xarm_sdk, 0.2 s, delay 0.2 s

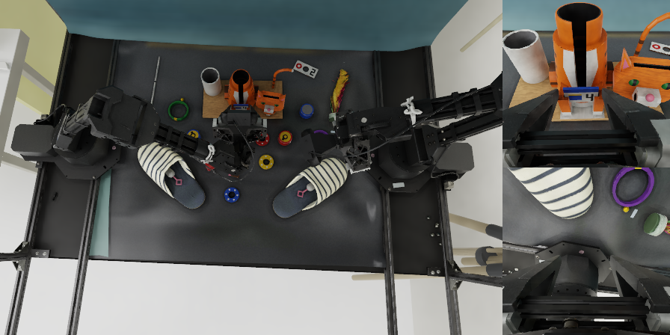R -10 -287 133, 7 -26 -96, 97 26 0, 61. L 119 14 69, 93 3 -36, 3 -100 -1, 53. Camera -269 -23 943, 23 0 -97, 4 -100 1
right.set_servo_cartesian([-10.4, -287.5, 133.1, -179.8, 15.6, 104.9])
right.set_gripper_position(795)
left.set_servo_cartesian([118.7, 14.3, 68.9, -179.1, -69.2, 1.0])
left.set_gripper_position(695)

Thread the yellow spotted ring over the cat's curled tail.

right.set_servo_cartesian([-10.5, -287.4, 133.2, -179.7, 15.6, 105.0])
right.set_gripper_position(809)
left.set_servo_cartesian([89.0, 21.5, 87.4, -186.1, -66.8, 10.9])
left.set_gripper_position(702)
